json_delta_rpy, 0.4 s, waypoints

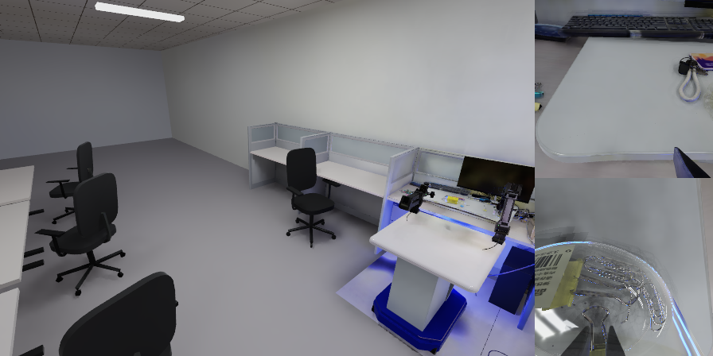R 399 -233 76, -8 -5 -100, -31 -95 8, 12. L 241 319 137, 97 8 -24, 11 -99 9, 88. Camera -2413 -492 1150, 59 73 -35, 78 -63 0

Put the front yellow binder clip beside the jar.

{"right": {"position": {"x": 0.5, "y": -0.3, "z": -3.9}, "rotation": {"roll": -0.7, "pitch": -0.5, "yaw": -0.3}, "grip": 0.00}, "left": {"position": {"x": 0.0, "y": 0.1, "z": 0.1}}}
